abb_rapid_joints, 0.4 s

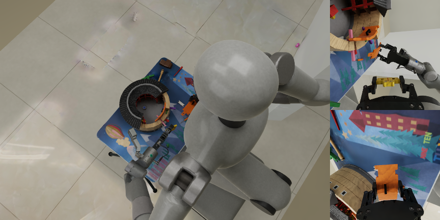R joints -46 26 -18 -110 117 -15 -24, 187 -175 77, 49 19 -85, -86 -1 -50, 45. L joints 7 45 45 -88 -78 36 -38, 186 41 168, 5 -96 -29, -6 -29 95, 49. Camera 14 285 1431, 19 -23 -95, -78 -63 0
T_ROB_R: MoveAbsJ [-45.6,26.4,-17.7,-110.4,116.9,-15.0,-24.2], vmax, fine, tool0;
T_ROB_R: g_MoveTo 45.2;
T_ROB_L: MoveAbsJ [6.9,45.3,45.4,-87.9,-78.3,36.5,-37.5], vmax, fine, tool0;
T_ROB_L: g_MoveTo 49.5;

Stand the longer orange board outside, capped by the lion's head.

T_ROB_R: MoveAbsJ [-46.4,16.9,-23.3,-93.0,102.8,-9.6,19.3], vmax, fine, tool0;
T_ROB_R: g_MoveTo 0.0;
T_ROB_L: g_MoveTo 7.9;
